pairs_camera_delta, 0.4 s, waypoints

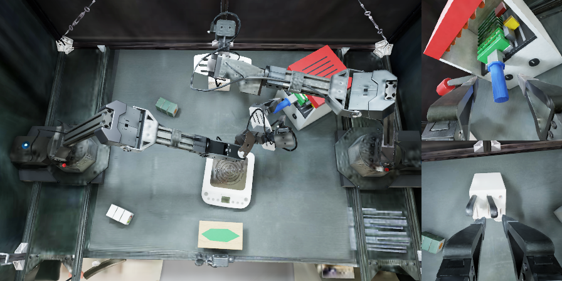R 34 -216 901, 5 -26 96, 100 8 -2, 20. L 213 -97 933, 67 -58 46, 35 79 49, 52. Camera 990, 0 -30 -95

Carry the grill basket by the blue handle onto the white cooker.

R: position x=+0 y=+0 z=+0 rotation rx=+0.0 ry=+0.1 rz=-0.1 grip=-1 | L: position x=+9 y=-11 z=+17 rotation rx=+0.2 ry=-1.5 rz=-0.6 grip=+1
